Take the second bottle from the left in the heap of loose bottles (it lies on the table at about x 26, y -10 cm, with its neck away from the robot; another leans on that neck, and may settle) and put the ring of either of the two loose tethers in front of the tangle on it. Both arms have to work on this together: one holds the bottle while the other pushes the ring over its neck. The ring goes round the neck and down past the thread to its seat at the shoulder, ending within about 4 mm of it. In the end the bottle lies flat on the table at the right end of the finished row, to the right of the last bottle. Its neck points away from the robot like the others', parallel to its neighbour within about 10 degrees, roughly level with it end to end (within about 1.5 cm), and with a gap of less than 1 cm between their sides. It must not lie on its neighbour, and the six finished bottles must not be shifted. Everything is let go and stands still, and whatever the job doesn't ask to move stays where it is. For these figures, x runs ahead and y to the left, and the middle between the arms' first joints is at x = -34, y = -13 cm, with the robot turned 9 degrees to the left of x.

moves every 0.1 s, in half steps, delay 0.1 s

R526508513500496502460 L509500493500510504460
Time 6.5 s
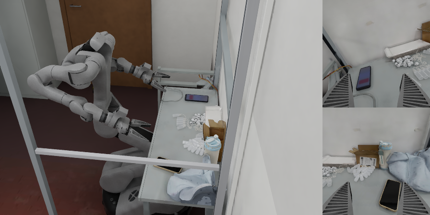C535 R484765571592538496495502400119e339711621 L513762701592538490479528406119e351726703

R551518527498490504460 L519502488501518510460
R566516535498488504460e511596420 L528494483499522510460e558578586
R543504522498492502467e501558434 L521488490500514504460e538544576
R541504530498490502476 L522488483500516502460
R554516530498490504495 L522498483501520508484
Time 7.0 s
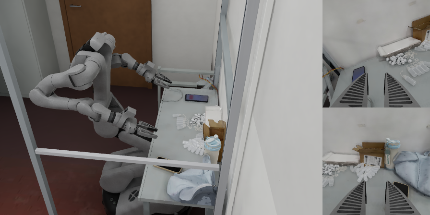C535 R495769577591542502502501400041e343727610 L516764699586546477463526411025e361737716

R566516535498488504500 L528496481501522510500
R568516533498488504500 L530494481499522508500
R568516531498488504500 L530494483499522508500
R568516529496488504500 L528496483501522510500
R568516531496488504500 L531494485501524510500
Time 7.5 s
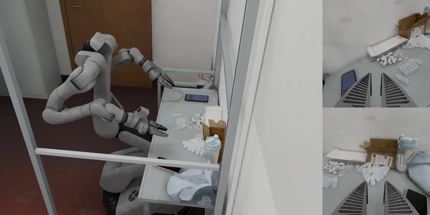C535 R511774586588546511512501401041e360748599 L521764694575554461444521420023e382747733

R566516531496488504500 L531496487501524510500
R566518529496488504500 L529496487501522510500e584474587
R565520527496488504500 L527496487501522510500e578460586
R566522529498490504500 L528500495505522510500
R564522529498490504500 L527500493503522510500
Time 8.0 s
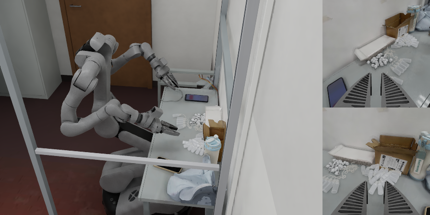C535 R527780595584550520523501403041e382760591 L527764690559561447426514434023e404743752

R562524530497496506500 L527498489501522510500
R562524530497504506500 L529496489501522510500e572442555
R563524525498508504500 L529494489503522510500e570432555
R538514514 L521498504504512504500
R536516516498504504500 L520496498502514504500
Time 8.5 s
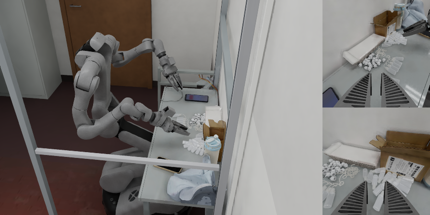C535 R541785602582554519522500402041e399764593 L532765688544566439415508448023e422732763

R547528525499506506500 L519500488501520510500e560440530
R553526528499506506500 L525494493501520508500e564426533
R536516516 L525494505504510504500
R530514513500504502500 L520494502502508502500
R528516515500504504500 L516494496500510504500
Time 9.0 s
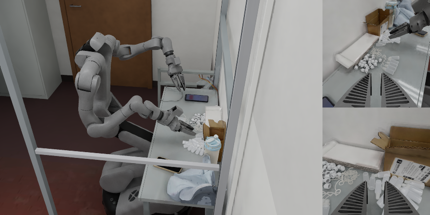C535 R550792607580558514518500402041e409764599 L536765685530569434408502460023e433720768

R528512517 L514494497500510504500e534442514
R523510512498502502500 L514492498500508502500e526436515
R519508510 L515498508504506502500
R515504508 L510496503502506502500
R513504505500502500500 L508492499
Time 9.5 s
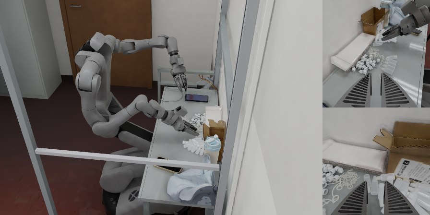C535 R555794611579559513517500401041e414764602 L538766684522570432405499467023e439711770

R513504505 L506494497498504500500e511462507
R511502507 L504496496e511456507
R511502505498502500500 L511498509502502500500
R511502505 L506498503
R509502505 L504494500500502502500
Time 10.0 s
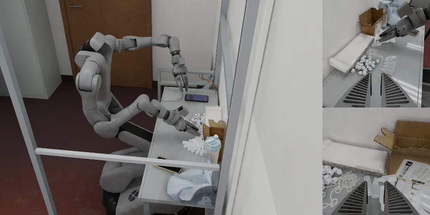C535 R557795612579560512515500401041e415763604 L539765684520570431405498470023e442705771

R506500501 Le508484501
R504498500 L504494500
L504498504
hold
hold
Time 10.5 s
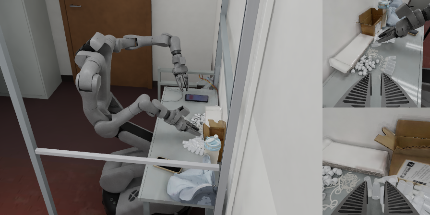C535 R558795612579560512515500401041e416763604 L539765684519570431405497470023e443704771

hold
hold
hold
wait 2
R500506500500500502479
R500512500500500502479
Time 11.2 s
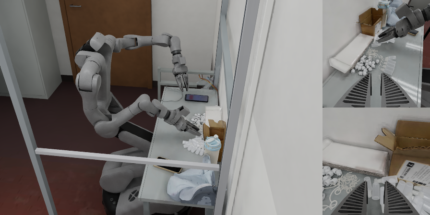C535 R558796612579560512515500401029e416763604 L539765683519570431405497470023e443704771

R500518500500500500491
R500518500
R498520498
R498520498
R498520496
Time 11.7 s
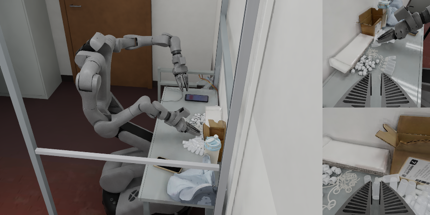C535 R559799613579560512515500401019e415763604 L539765683519570431405497470023e443704771

R496518496
R496514496
R497514494
R497514494
R495514494
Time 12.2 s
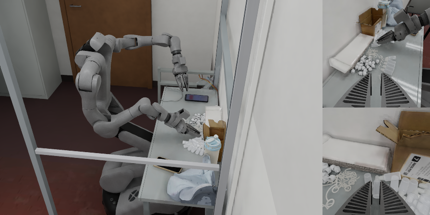C535 R559801613580559512515499401019e414763605 L539765683519570431405497470023e443704771

R493516495
R493518495
R491518495e497498508
R491516495e497498508
R492512499
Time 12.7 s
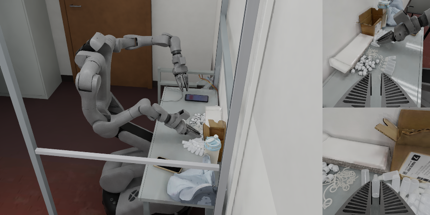C535 R559803613580559512515499401019e413763605 L539765683519570431405497470023e443704771

R496508496
R496508496
R496506498
R496504500
hold
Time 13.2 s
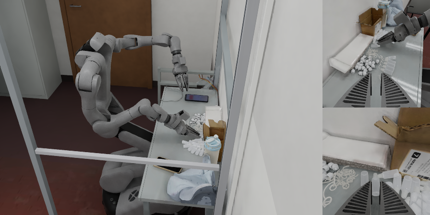C535 R558803612579560512515499401019e413763605 L539765683519570431405497470023e443704771

hold
hold
hold
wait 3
R502500500500500500492
R502500500500500500492
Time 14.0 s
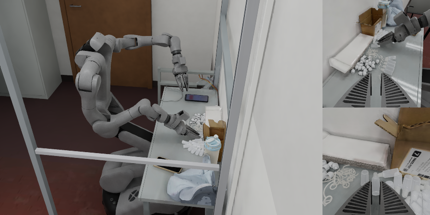C535 R558804612579560512515500401018e413763606 L539765683519570431405497470023e443704771

R500498500500500500493
R500498500500500500494
R502500500500500500494
R502500500500500500504
hold
R488496497
R475494497
R473486495 L503518475510498503500
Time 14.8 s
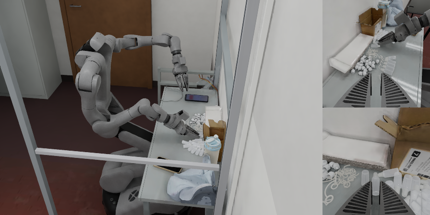C535 R556803612579560512515500401018e412763605 L539765683519570431405497470023e446704770

R475480495 L507534451521496508500
R481480496 L517516454523496504500
R484474498500498498500 L529504453522494502500
R483466496501494494500 L524514443523494504500
R485468494501494494500 L526502443518494502500
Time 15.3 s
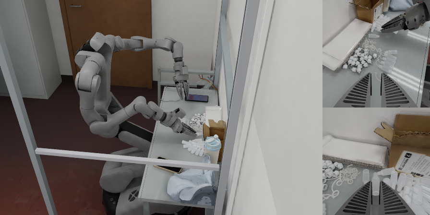C535 R552796611580559513517500401018e408764603 L539778672514584448406494465023e461703763

R487466491501490492500 L524506441518494502500
R487460493503486488500 L522516439523494504500e600442439
R489462491502488486500 L520512444519496504500e594398443
R492480499501492492500 L537504454524492501500e598374423
R496494502 L547504449528492501500e601380392
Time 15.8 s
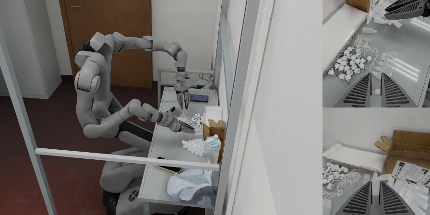C535 R549789608583552521524500403018e403764597 L538788658507593463408492461023e483695747

R500496504e499500508 L547500449526494499500e586402382
R502496504e499498510 L550492440522494498500
R502496504 L529510436521496504500
L514518442521498506500
L510506461512500501500
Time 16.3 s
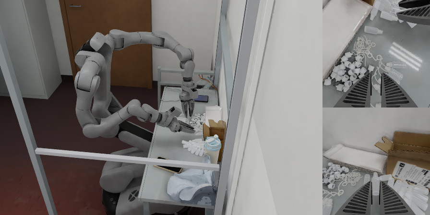C535 R549789608583552521525500403018e402764597 L544794646503599485411496454023e499679719

L508504467508500501500
L503514474511498505500e505476415
L501512470511498505500e500474411
L506500467506500501500
L501504472504500502500
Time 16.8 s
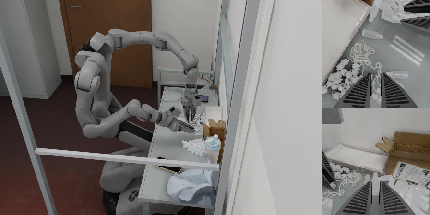C535 R549788609583551522525500403018e402764597 L545797640501600493412497452023e501674699

L502506482506500501500
L499508490506500501500e490482447
L499506490e488478449
L510494479502502498500
L504496481502500502500
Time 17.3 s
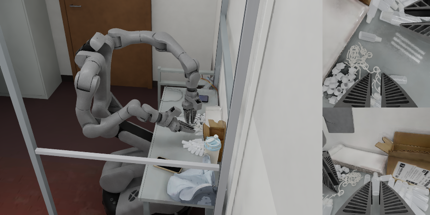C535 R549788608583551522525500403018e402764597 L546799637500600497413498451023e499672687

L501502488
L501502494
Le494494479
L498504500e494494485
L501494492
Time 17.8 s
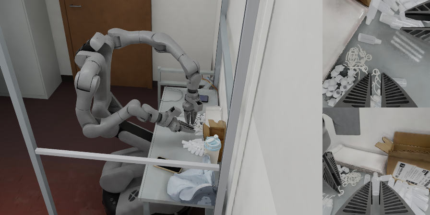C535 R549788608583551522525500403018e402764597 L547800636499600498413498451023e498671682

L497498494
L495498494
hold
hold
L500506502
L500510504502500500500
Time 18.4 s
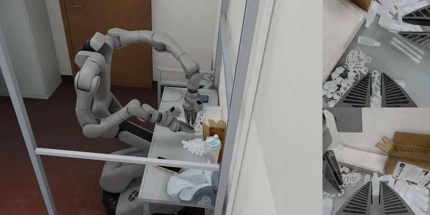C535 R549788609583551522525500403018e402764597 L546800636499600498413498451023e497670681

L502510502e494498479
L504510502e491496477
L509500489
L503504492
L500508496
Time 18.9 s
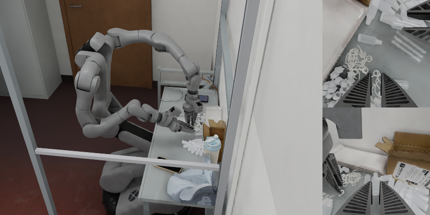C535 R549788609583551522525500403018e402764597 L547802636499600499413499451023e496670678

L500510498
L502512498e494502481
L502512498e492500479
L505502487
L501502492
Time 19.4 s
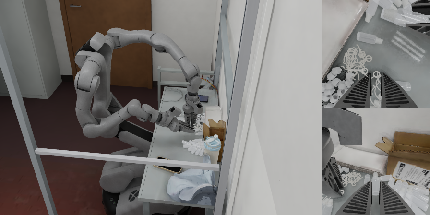C535 R549788609583551522525500403018e402764597 L546805637499600499413499451023e496671676

L502504496
L502506496
L500506496
L500506498
L500506498e494500485
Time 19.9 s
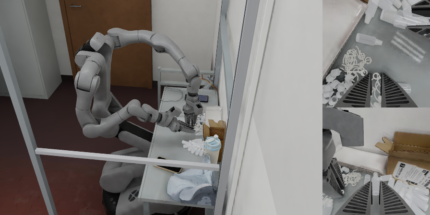C535 R549788609583551522525500403018e402764597 L547806636499600499413499451023e495671675

L500506498e492498483
L500500500
hold
hold
hold
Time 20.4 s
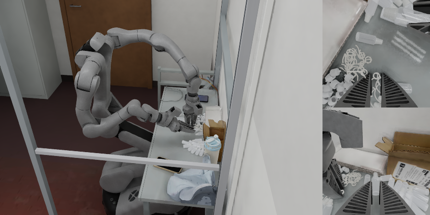C535 R549788609583551522525500403018e402764597 L547806637499600499413499451023e495671674

L500502500500498500487
L500504500500498500487
L500504500500500500495
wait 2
L500502500500500500505
L500472500494500503500
L500442498489498505500
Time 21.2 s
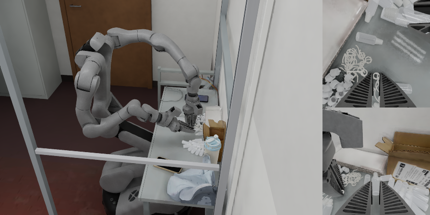C535 R549788609583551522525500403018e401764596 L546805637498600497413497451015e495669676

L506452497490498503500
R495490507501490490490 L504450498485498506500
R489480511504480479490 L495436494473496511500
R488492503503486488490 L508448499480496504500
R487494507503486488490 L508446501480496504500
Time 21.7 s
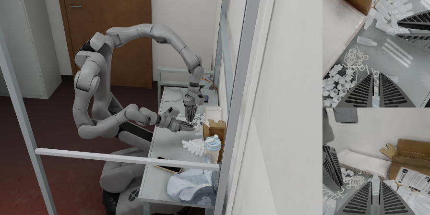C535 R548786610585544530533499406018e396764593 L545792636492598483415484450008e497660687

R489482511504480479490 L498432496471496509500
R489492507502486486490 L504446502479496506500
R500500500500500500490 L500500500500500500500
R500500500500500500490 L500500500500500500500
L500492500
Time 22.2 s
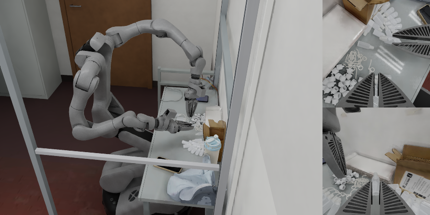C535 R547783612586535538541498409018e391763589 L544784636488595472416475451008e497656696

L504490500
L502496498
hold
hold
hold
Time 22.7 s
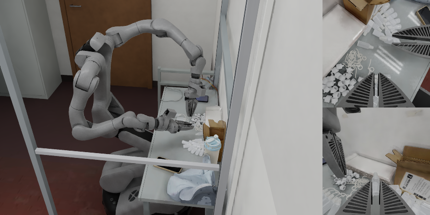C535 R547783612586535538542497409018e391763589 L544783636488595470417474451008e497656695

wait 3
L500522496511502495516
L499542492521504490516
L493532491514502497508
L493530495514502497500
L498534496517502494500
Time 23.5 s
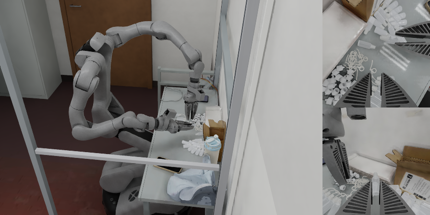C535 R547783612586535538542497409018e391763589 L545789635493598481415485450023e496658689

L491536493515504494500
L493522495510502497500
L494518497508500499500
L498518498508500497500
L494520499508500497500
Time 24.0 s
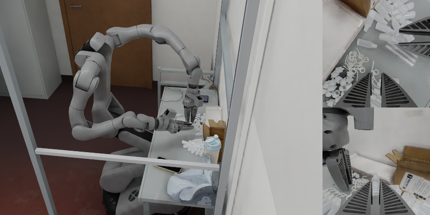C535 R547783612586535538542497409018e391763589 L545795634497600491413493451023e495662681

L494518501508500499500
L496514498506500499500
L496514500506500499500
L498514502508500497500e491508471
L498514502508500497500e489508469
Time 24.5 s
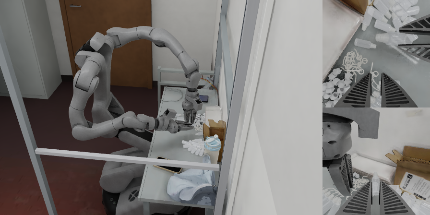C535 R547783612586535538542497409018e391763589 L544799634498600497413497451023e494664676

L502506496
hold
hold
hold
hold
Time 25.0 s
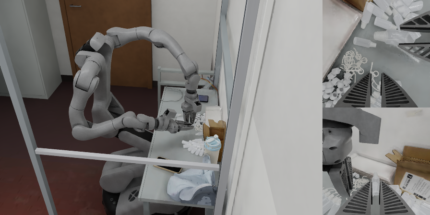C535 R547783612586535538542497409018e391763589 L544800634499600498412498452023e493665673

L500504500
L500508500
L498512502
L498512502
L498512502
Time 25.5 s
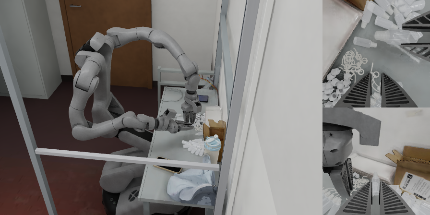C535 R547783612586535538542497409018e391763589 L544801634500600498413499451023e493666673

L498512502
L500512502
L500510502
L500510502
L500512502e497508488
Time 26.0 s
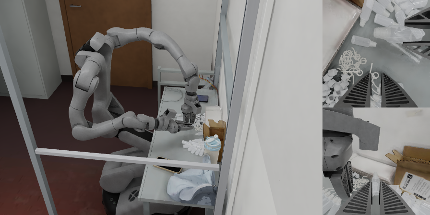C535 R547783612586535538542497409018e391763589 L544803634499600498413498451023e494668673

L502512502e497508488
L501506494
L500506496
L498506498
L498506500
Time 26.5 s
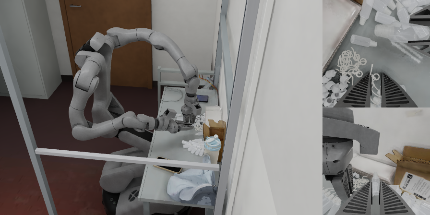C535 R547783612586535538542497409018e391763589 L544806634499600498413498451023e493669671

L500506502
L500506502
L502506502
L500500500
hold
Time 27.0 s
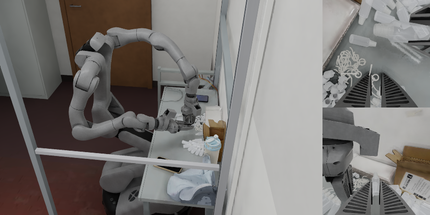C535 R547783612586535538542497409018e391763589 L544806634499600498413498451023e493669671

L500498500
L500496500
hold
L498500500500500500486
L498504500500500500486
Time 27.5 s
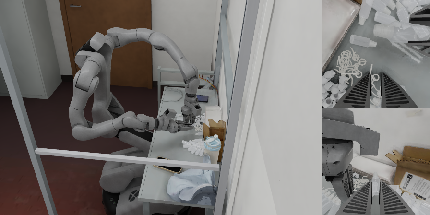C535 R547783612586535538542497409018e391763589 L544806634500600498413499451015e493669671

hold
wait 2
L498500498500500502506
L498502498500500502514
L500502504500500500507
L501502506
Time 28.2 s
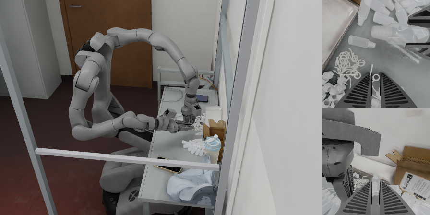C535 R547783612586535538542497409018e391763589 L543806633499600497413497451022e493669671

L503504506
L503504506
L503504506
L503504506
L503504506
L501504506
L501504506
L503504506
L501504506
L501504506502500500490
L501504506502500500490
L498502504502500500495
